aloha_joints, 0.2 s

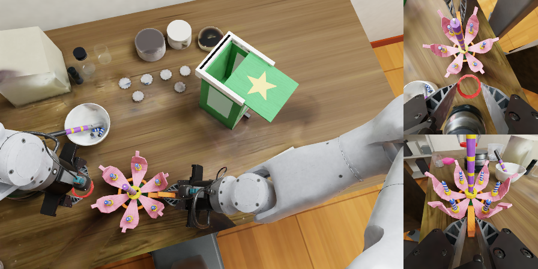R joints -21 -40 -47 -117 53 -7 -19, 233 -5 61, 29 72 -63, 93 -37 0, 13. L joints -9 -31 35 -116 -16 21 -57, 294 172 144, -10 -15 -98, -88 47 1, 46. Camera 142 -34 870, 26 -11 -96, -27 -96 4
[-0.159, -0.540, 0.609, -2.029, -0.279, 0.363, -0.994, 0.56, -0.361, -0.702, -0.829, -2.036, 0.923, -0.115, -0.339, 0.15]

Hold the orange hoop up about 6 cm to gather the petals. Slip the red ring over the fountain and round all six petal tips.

[-0.224, -0.573, 0.571, -2.079, -0.296, 0.362, -1.065, 0.01, -0.342, -0.686, -0.828, -2.063, 0.926, -0.105, -0.335, 0.00]
